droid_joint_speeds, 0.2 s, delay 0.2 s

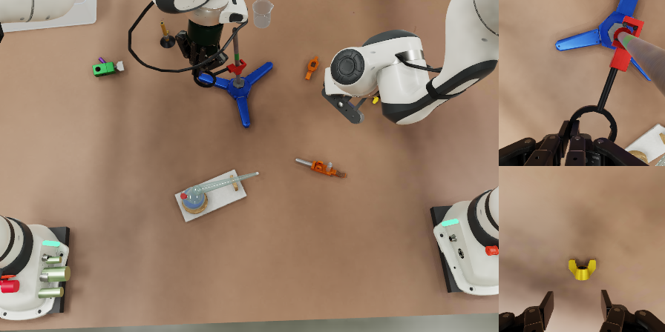R joints 21 12 15 -146 -65 139 -35, 384 -366 62, 32 -42 -85, 78 62 -1, 58. L joints -24 28 -29 -97 17 104 -23, 394 104 180, -18 25 -95, -56 -82 -11, 9. Camera -185 -6 1067, 34 0 -94, -5 -100 -2

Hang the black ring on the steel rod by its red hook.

[-0.02, 0.10, -0.02, 0.04, -0.11, 0.02, 0.08, 0.36, 0.06, -0.18, 0.01, -0.43, -0.03, 0.58, 0.01, 1.00]
